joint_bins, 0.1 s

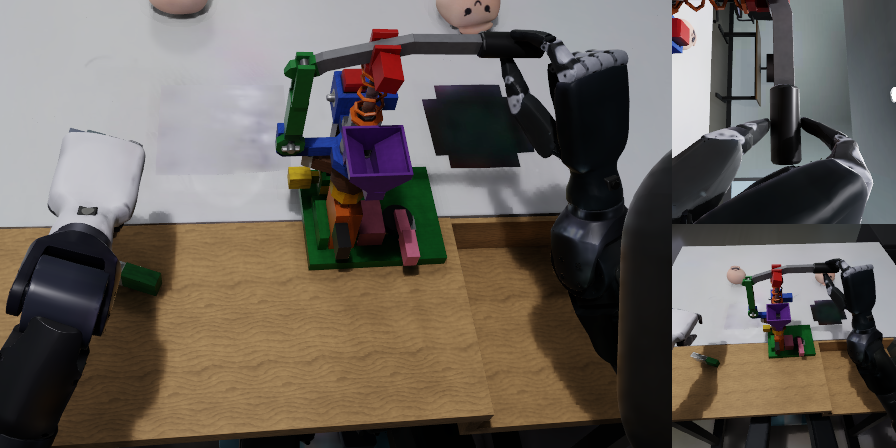R joints -34 -15 21 -7 -55 6 -25, 512 -81 349, 84 55 3, -3 -2 100, 24, tips -4 96 168, -4 139 185, -16 93 120, -33 96 122, -55 97 120. L joints -26 38 -4 -24 62 6 -52, 486 287 161, 37 6 -93, 90 -26 34, 37, tips 0 108 159, -1 167 168, 8 104 106, 27 105 107, 46 109 110. Camera 3 195 849, 53 -16 -83, -9 -99 13

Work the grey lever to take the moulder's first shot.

128 128 128 128 128 128 128 143 128 128 128 128 129 128 128 128 128 128 128 128 128 128 128 128 128 128 128 128 128 128 119 128 128 128 128 128 128 128 128 128 128 128 128 128 128 128
